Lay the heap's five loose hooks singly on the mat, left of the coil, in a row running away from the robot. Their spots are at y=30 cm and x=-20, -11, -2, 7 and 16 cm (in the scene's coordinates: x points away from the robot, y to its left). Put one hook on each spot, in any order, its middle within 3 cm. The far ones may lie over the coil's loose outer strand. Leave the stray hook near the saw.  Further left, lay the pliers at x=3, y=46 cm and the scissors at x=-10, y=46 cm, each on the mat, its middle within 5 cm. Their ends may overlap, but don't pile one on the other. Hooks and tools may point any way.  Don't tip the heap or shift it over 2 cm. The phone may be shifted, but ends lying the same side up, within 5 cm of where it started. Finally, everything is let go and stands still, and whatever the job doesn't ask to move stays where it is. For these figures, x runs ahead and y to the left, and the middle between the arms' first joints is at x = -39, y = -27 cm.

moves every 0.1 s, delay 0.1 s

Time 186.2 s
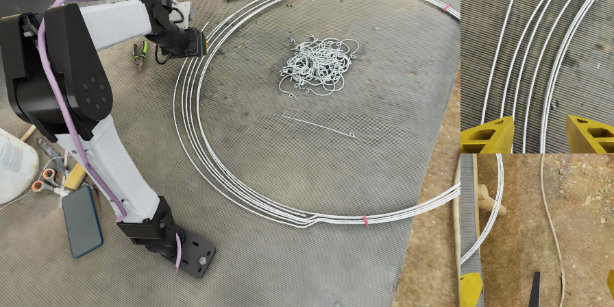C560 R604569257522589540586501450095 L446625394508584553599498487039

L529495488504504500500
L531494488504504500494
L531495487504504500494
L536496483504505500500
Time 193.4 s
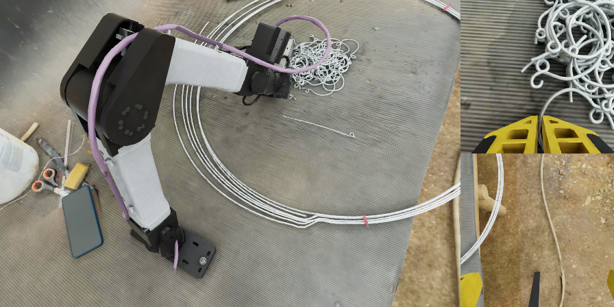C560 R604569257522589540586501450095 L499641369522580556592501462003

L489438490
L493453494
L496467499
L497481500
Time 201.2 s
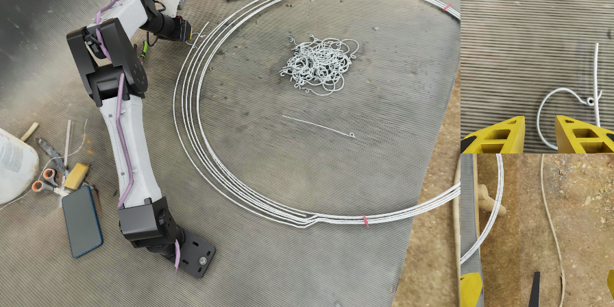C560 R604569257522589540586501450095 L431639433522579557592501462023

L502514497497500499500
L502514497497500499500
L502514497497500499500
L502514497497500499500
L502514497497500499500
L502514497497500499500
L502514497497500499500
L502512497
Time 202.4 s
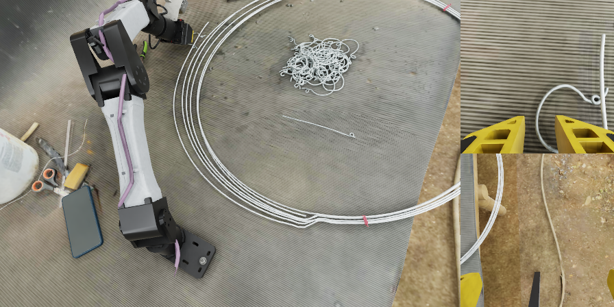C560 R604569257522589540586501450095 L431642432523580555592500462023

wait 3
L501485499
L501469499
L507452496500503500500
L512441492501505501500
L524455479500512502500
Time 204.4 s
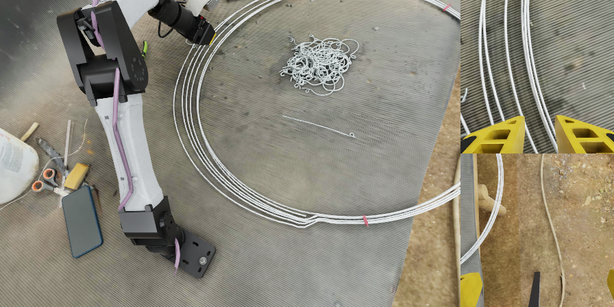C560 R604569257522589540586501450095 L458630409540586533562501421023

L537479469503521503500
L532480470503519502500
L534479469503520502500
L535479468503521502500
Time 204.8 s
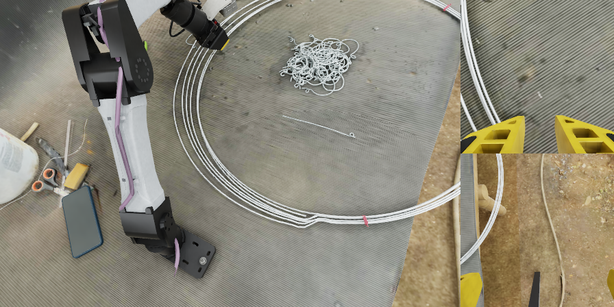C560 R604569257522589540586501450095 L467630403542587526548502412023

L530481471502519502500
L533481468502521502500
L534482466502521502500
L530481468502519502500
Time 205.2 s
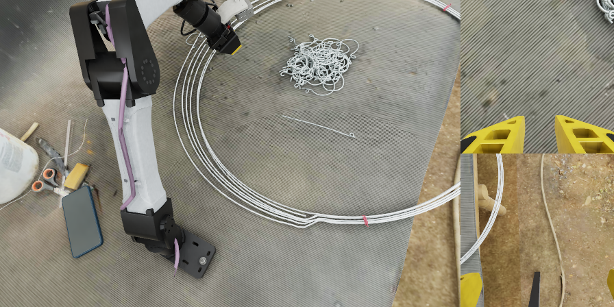C560 R604569257522589540586501450095 L476629396544588517532503405023

L532480466502520502500
L533481465501521502500
L529482468501519502500
L531481467501520502500
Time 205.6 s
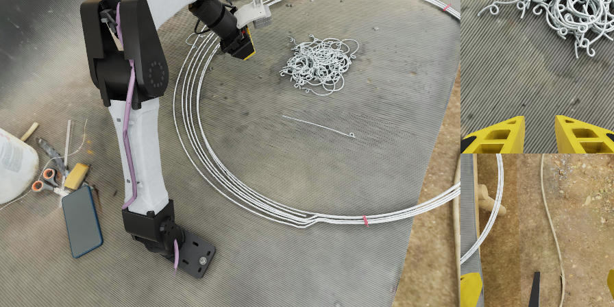C560 R604569257522589540586501450095 L486629388544589509513503401023

L532480467502521502500
L528479472502519501500
L530481470502519502500
L531484469501520502500
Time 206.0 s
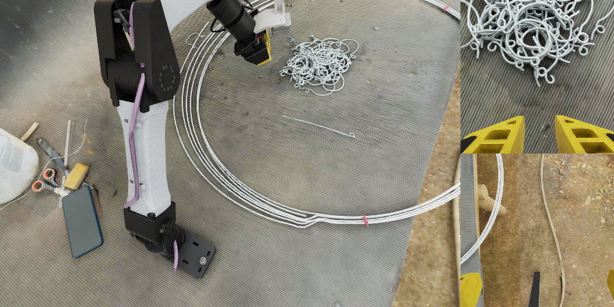C560 R604569257522589540586501450095 L496628379543590500494503400023

L527487471500518503500
L528491469500520504500
L528498466498520505500
L522502469497518505500
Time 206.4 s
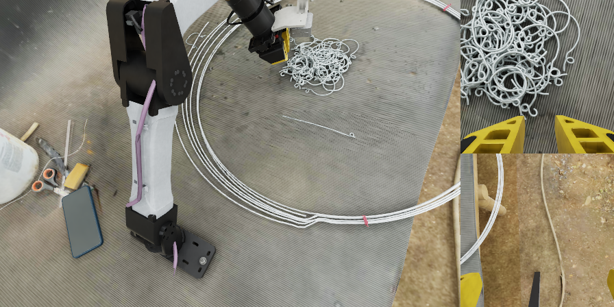C560 R604569257522589540586501450095 L507624372542591494476505403023

L523505468497520506500
L522506468498522507500
L515505475499518506500
L511508475499514506500
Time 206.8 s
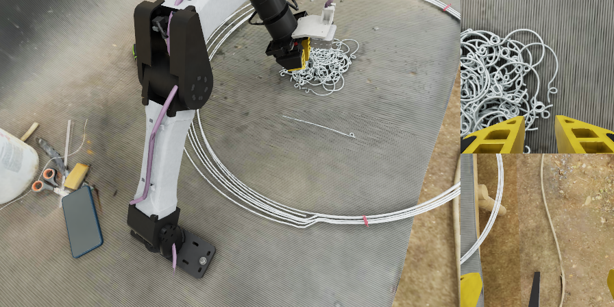C560 R604569257522589540586501450095 L516626365538592486458503409023

L508510477498510505500
L505507484499507504500
L503512486499504504500
L503514487499503504500
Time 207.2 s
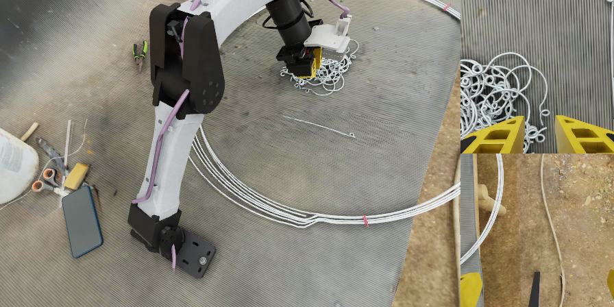C560 R604569257522589540586501450095 L520628360534592482450502413023

L504515487499502503500
L504509490500502502500
L503508492
L502506494
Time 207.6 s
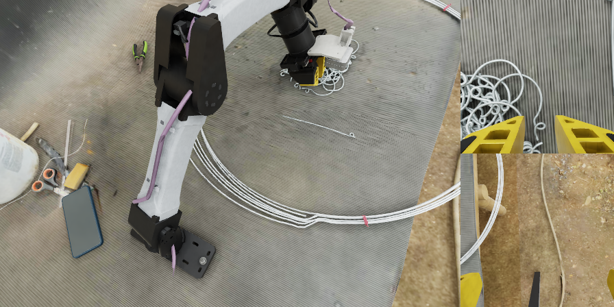C560 R604569257522589540586501450095 L522632358533592480448500414023

L501507493
L502507492
L502508492
L502506492
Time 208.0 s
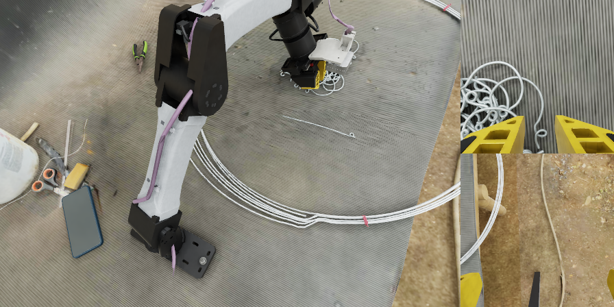C560 R604569257522589540586501450095 L522635357533592480448500414023

L500503493
L499501494
L499499494
L499499494
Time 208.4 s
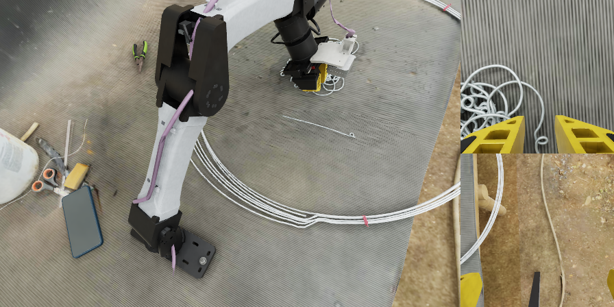C560 R604569257522589540586501450095 L523636357533592481448501415023

L498499494
L498499494
L498499493
L498499493
L498499493
L498499493
L498499493499500503500
L498498494
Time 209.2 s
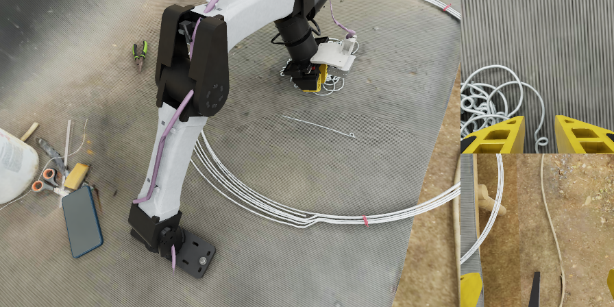C560 R604569257522589540586501450095 L523637357533592481448500415023

L498497496
L497496497
L497496497
L497496497
L497496497
L497496497
L498496497
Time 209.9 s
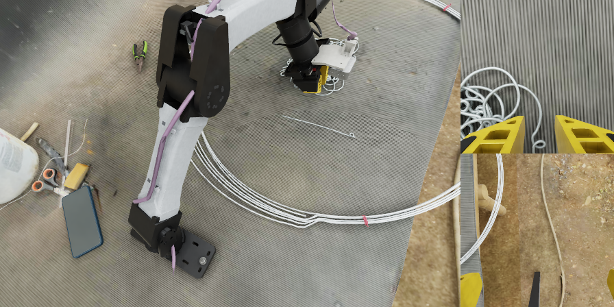C560 R605569257522589540586501450095 L523637356532593480448499414023

L499496498
L500496499
L500496500
L501496500
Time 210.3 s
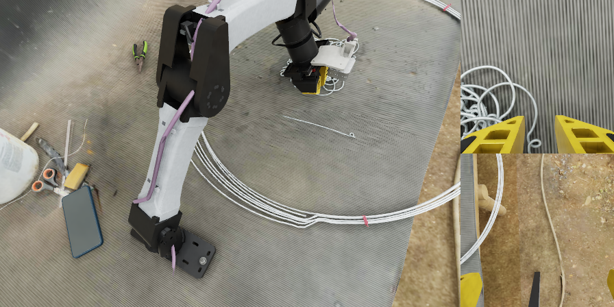C560 R605569257522589540586501450095 L523637355531593479448498414023

L501496500
L501496500
L501496500
L501496500
L501496500
L500502501
L499509501
L499515501
L500517503502501499500
L502515506503501498500
L503514507503501497500
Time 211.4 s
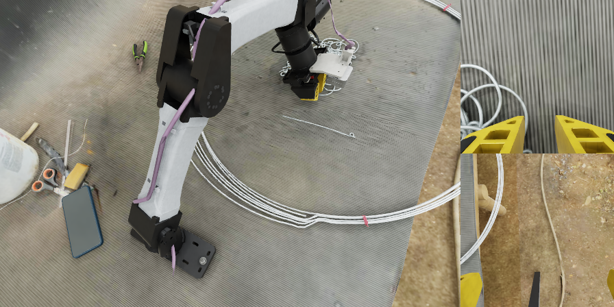C560 R605569257522589540586501450095 L521641354529593478448496414023

L503513506502501498500
L502513505
L502512505
L502513505
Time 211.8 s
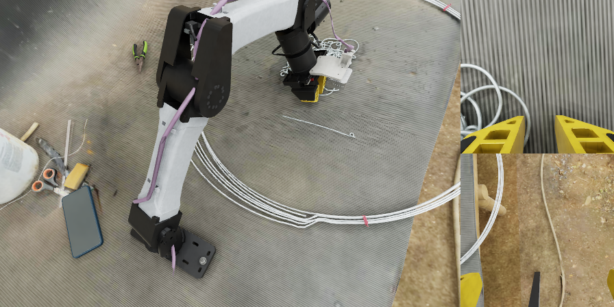C560 R605569257522589540586501450095 L522643354530593479448497414023

L502513504
L502513504
L501513504501501499477
L500513504501501499477
L499512502500501500491
L499512501
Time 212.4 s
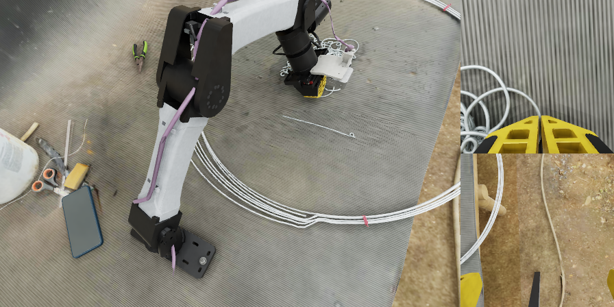C560 R605569257522589540586501450095 L523643355531593480448499414002

L499512500
L499512501
L499499499
L499487498
L500475490
L501464484
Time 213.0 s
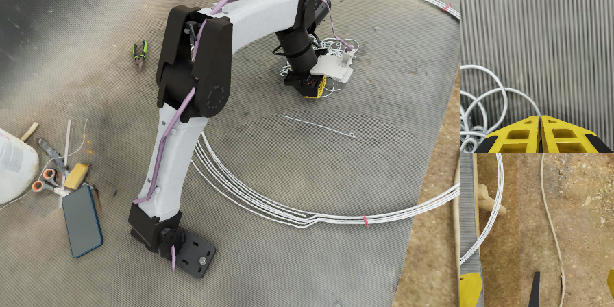C560 R605569257522589540586501450095 L522643355530593479448498414002

L503448485
L503437488
L501452494
L499471498
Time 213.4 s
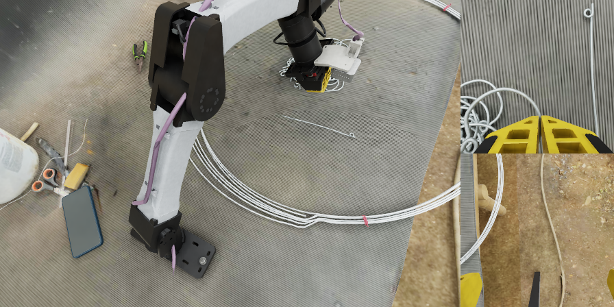C560 R605569257522589540586501450095 L523630351530593480447499415002

L496489497
L497496499
L499496501
L500496502
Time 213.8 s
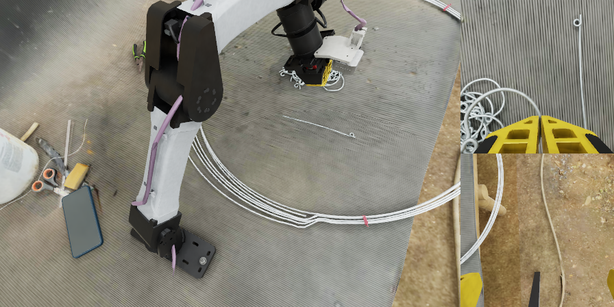C560 R605569257522589540586501450095 L523626350530593479447498415002

L500496502
L500496502
L500496502
L500496502
L500496502
L501496502
L501496502
L501496501
L501496501
L501496501
L501496501
L501496501
L501496501
L488496510501493499499
L476496518501485499499
L477497517501486499499
L473498525502482499499
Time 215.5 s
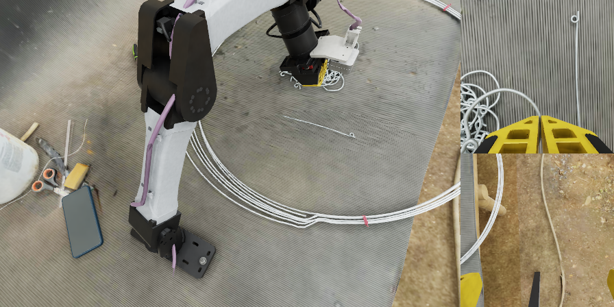C560 R605569257522589540586501450095 L517624351531593481455497411002

L472501528502480499499
L476504521501483499499
L473503525502481499499
L471502528503480499499
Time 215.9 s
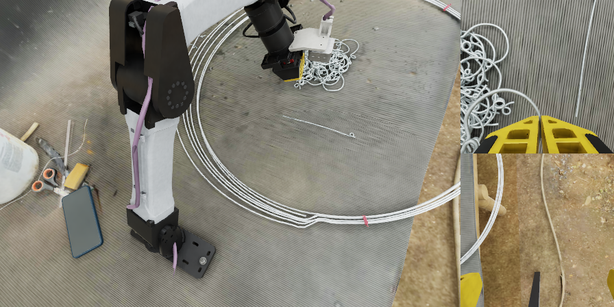C560 R605569257522589540586501450095 L510624356534593486469497405002

L476502523503483499499
L472501526503481499499
L470502528502479499499
L475502524502483499499
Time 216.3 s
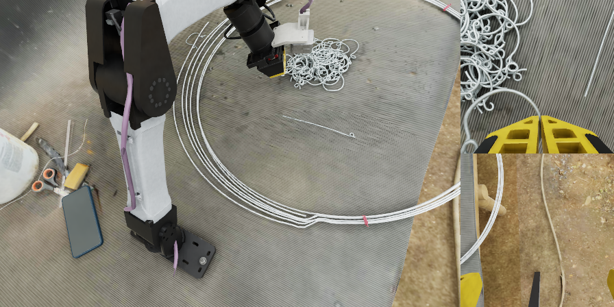C560 R605569257522589540586501450095 L501624362536593493487498401002

L471502526502481500499
L469502526502480500499
L474502522502483500499
L470502525502481500499
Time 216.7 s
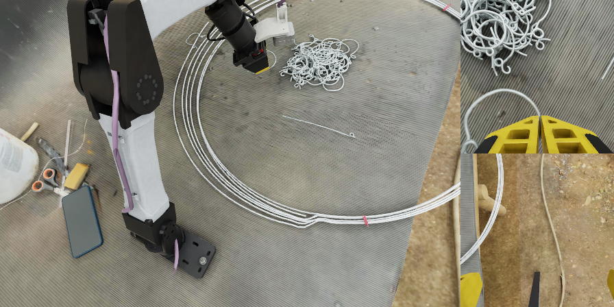C560 R605569257522589540586501450095 L490624368536593500509497400002

L468502527502479500499
L473502522502483500499
L469502524502481500499
L467502526502479500499
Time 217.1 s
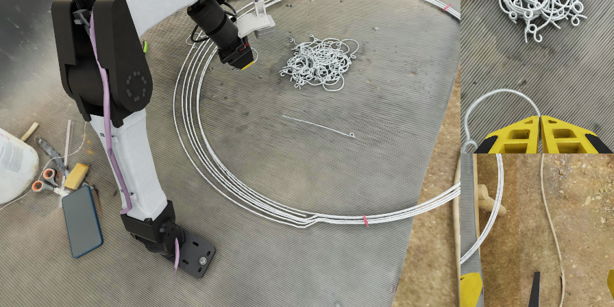C560 R605569257522589540586501450095 L483625374535594506525497403002

L473501522502482500499
L469502525502481500499
L466502526502479500499
L472502523502483500499
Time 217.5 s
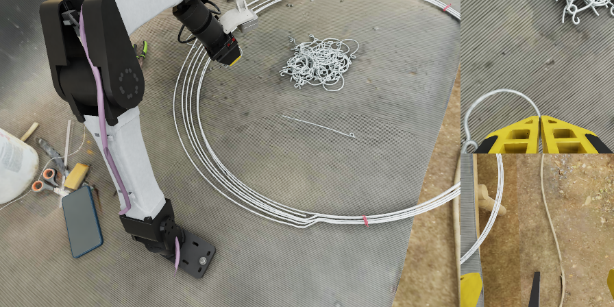C560 R605569257522589540586501450095 L474625379533594512542497409002

L468502526503481500499
L466502528503479501499
L472502526503482501499
L467502529503480501499
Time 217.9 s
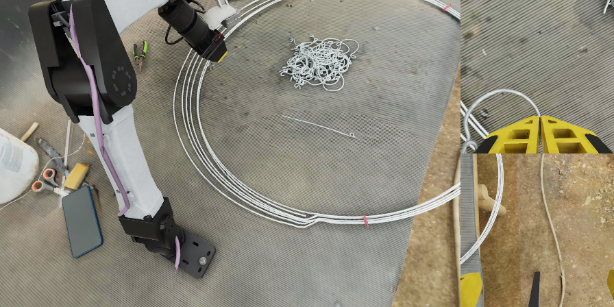C560 R605569257522589540586501450095 L464624384530594518558497419002

L465503532503479500499
L471504529503482500499
L467509531502480501499
L465513531500479501499
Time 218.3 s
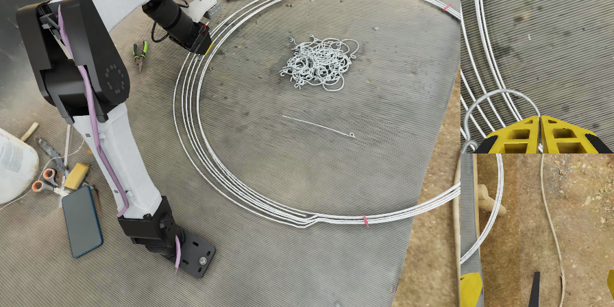C560 R605569257522589540586501450095 L454622390525593526574499433002

L470513528500482501499
L465515528500479501499
L463516528500477501499
L461522531500476501499
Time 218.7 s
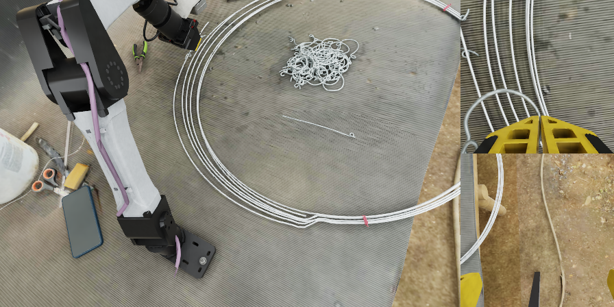C560 R605569257522589540586501450095 L447622396520593529584499446002

L459528532500475501499
L463538528501482501499
L470543524501489501499
L478539521502494501499
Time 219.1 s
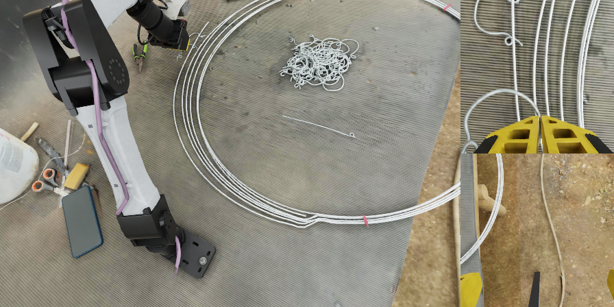C560 R605569257522589540586501450095 L436628402514594532593498464002

L486539516501497502499
L490537512
L493532509
L493533506
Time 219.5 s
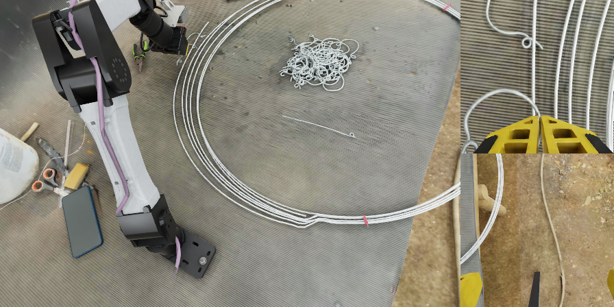C560 R605569257522589540586501450095 L433635405513593533594499467002

L493532506
L493532505
L493532505
L493529504
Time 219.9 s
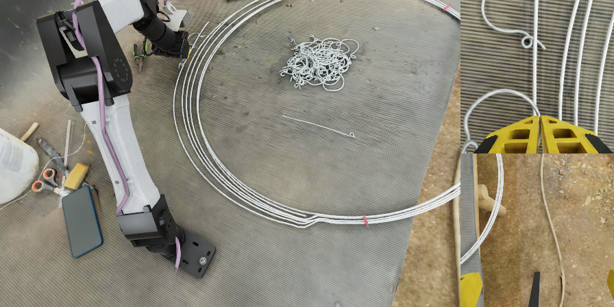C560 R605569257522589540586501450095 L433638405513593534594499467002

L493525504
L493522504
L494522503500499501520
L493522503499499501520
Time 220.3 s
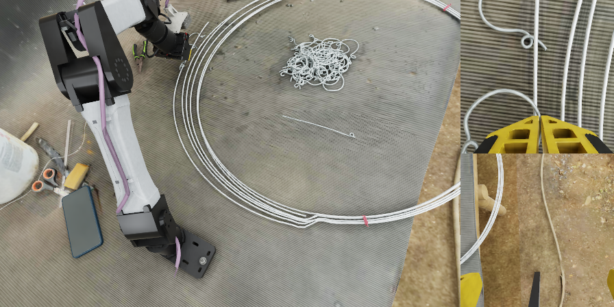C560 R605569257522589540586501450095 L433639406512593534594499467004

L493521502499499501515
L494520503
L494520503
L493520503
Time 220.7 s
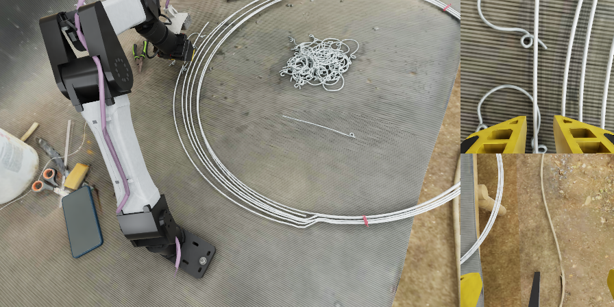C560 R605569257522589540586501450095 L433640406512593534594499467020

L493515503
L494510503
L494510503
L494510503
L493509504
L493509505
L494509505
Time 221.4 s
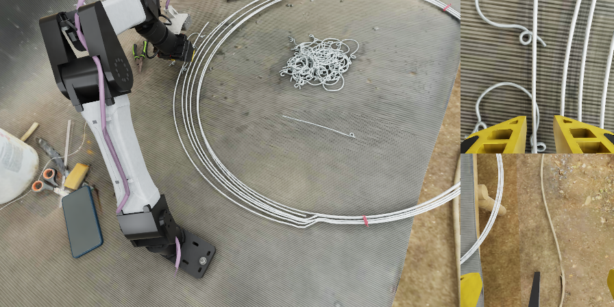C560 R605569257522589540586501450095 L433640405512593533594499467020

L494510505
L494510504
L494510504
L495510504
L494510504
L494510504
L495510504
L495510504
L495495504
L494479504
L504462504501498501500
L514451503502497501500
L528463499502495501500
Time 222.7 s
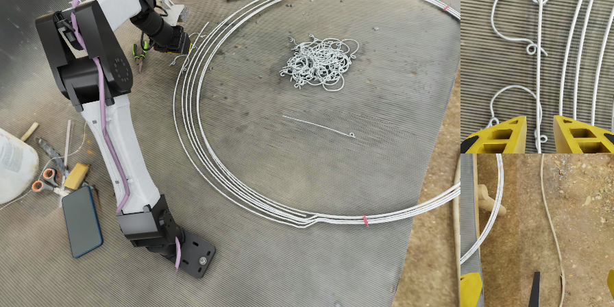C560 R605569257522589540586501450095 L433633407512593534595499468020

L540473497504494500500
L548483498506493500500
L534493499505493500500
L529497503506492500500
